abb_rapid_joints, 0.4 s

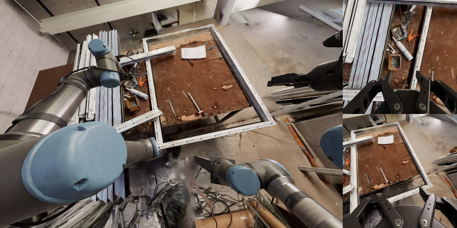R joints -72 -55 -110 -78 82 14, 379 -368 568, 48 0 -87, 2 -100 1, 87. L joints -63 -87 -115 -56 96 -6, 490 435 351, 17 18 -97, 55 -83 -6, 74. Camera 84 -5 904, 35 12 -93, 14 -99 -8
T_ROB_R: MoveAbsJ [-72.5,-55.0,-110.2,-78.4,82.5,14.1], vmax, fine, tool0;
T_ROB_R: g_MoveTo 87.3;
T_ROB_L: MoveAbsJ [-63.4,-86.7,-115.1,-56.3,95.6,-6.0], vmax, fine, tool0;
T_ROB_L: g_MoveTo 74.0;

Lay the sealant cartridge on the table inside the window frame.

T_ROB_L: MoveAbsJ [-65.7,-109.3,-104.5,-55.4,101.0,-25.9], vmax, fine, tool0;
T_ROB_L: g_MoveTo 74.2;
